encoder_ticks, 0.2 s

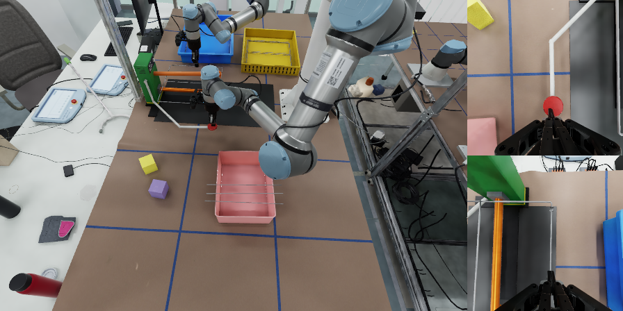R joints 49 -40 73 -90 122 52, 639 -168 139, 0 1 -100, -2 -100 -1, 4. L joints -43 -118 -95 -95 -119 -56, 504 264 93, 0 0 -100, -3 -100 0, 0. Camera 386 1100 1007, 1 -58 -82, -100 -4 2
2606,1588,2878,1029,3438,2644,4,1555,705,966,969,698,1412,0

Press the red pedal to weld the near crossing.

2562,1512,3026,975,3412,2687,0,1509,810,814,1037,670,1450,15
